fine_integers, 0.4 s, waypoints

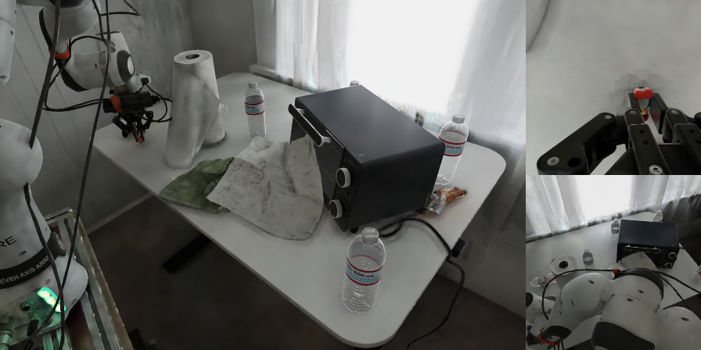R 347 517 28, -1 -1 -100, -93 36 1, 17. Camera 144 -592 626, 42 67 -61, 82 -57 -6
34714,51650,2846,17711,-25717,36,1691

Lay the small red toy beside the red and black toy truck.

35214,51969,2019,17820,-25857,-8,8
